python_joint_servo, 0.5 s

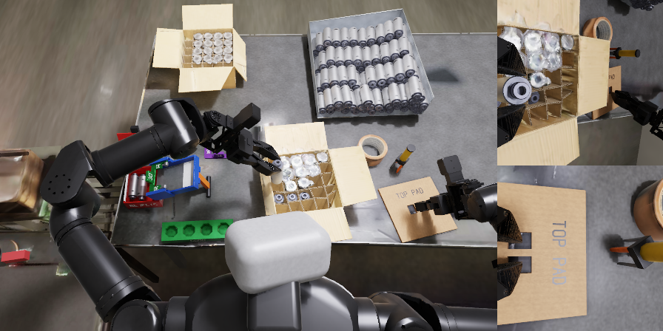R joints 58 -87 -48 -101 -77 55 11, 391 -515 47, 33 9 -94, 25 -97 0, 22. L joints 83 136 88 -103 76 39 -38, 437 -38 237, -9 -77 -63, -99 -1 15, 32. Camera -38 29 1153, 46 2 -89, 1 -100 -1
right.servo_j([1.007, -1.523, -0.846, -1.761, -1.342, 0.957, 0.184])
right.gripper.move(0.022)
left.servo_j([1.454, 2.374, 1.545, -1.797, 1.324, 0.679, -0.664])
left.gripper.move(0.032)

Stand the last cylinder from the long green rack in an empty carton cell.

right.gripper.move(0.021)
left.servo_j([1.479, 2.403, 1.535, -1.759, 1.298, 0.639, -0.677])
left.gripper.move(0.000)
